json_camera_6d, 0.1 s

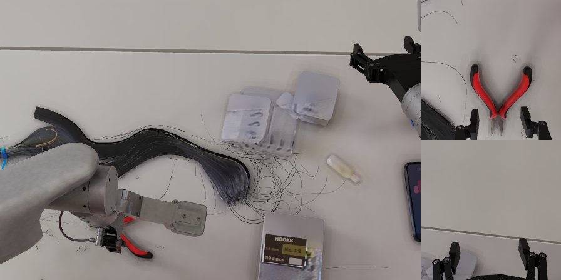R 257 -134 922, -15 -60 79, 99 -15 7, 71. L -140 133 988, 7 29 95, -10 95 -28, 52. Camera 1036, 0 -29 -96
{"right": {"position": [0.257, -0.134, 0.922], "rotation": [-0.077, -0.789, -0.610, 0.986, -0.150, 0.071], "gripper": 0.071}, "left": {"position": [-0.140, 0.133, 0.988], "rotation": [0.992, 0.079, -0.101, -0.105, 0.953, -0.285], "gripper": 0.052}}

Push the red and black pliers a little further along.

{"right": {"position": [0.257, -0.134, 0.922], "rotation": [-0.077, -0.789, -0.610, 0.986, -0.150, 0.071], "gripper": 0.071}, "left": {"position": [-0.150, 0.131, 0.985], "rotation": [0.977, 0.170, -0.128, -0.200, 0.939, -0.281], "gripper": 0.062}}
